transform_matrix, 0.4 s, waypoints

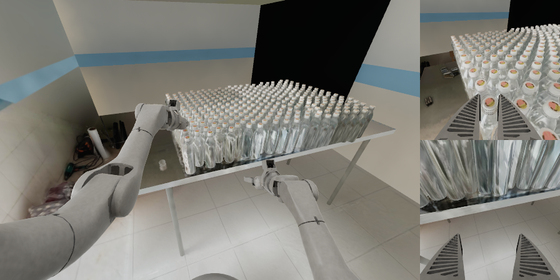R 517 -220 27, 76 1 -66, 2 -100 0, 119. L 730 171 232, 83 -10 -54, -13 -99 0, 37. Base. Camera -106 24 675, 84 0 -55, 0 -100 -1
right matrix: 0.655 0.020 0.755 0.517 0.017 -1.000 0.012 -0.220 0.755 0.005 -0.655 0.027; gripper: 0.119
left matrix: 0.536 -0.127 0.834 0.730 -0.072 -0.992 -0.105 0.171 0.841 -0.004 -0.541 0.232; gripper: 0.037
base: 0.000 0.000 0.000

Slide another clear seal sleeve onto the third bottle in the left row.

left matrix: 0.534 -0.127 0.836 0.730 -0.072 -0.992 -0.105 0.170 0.842 -0.004 -0.539 0.226; gripper: 0.052
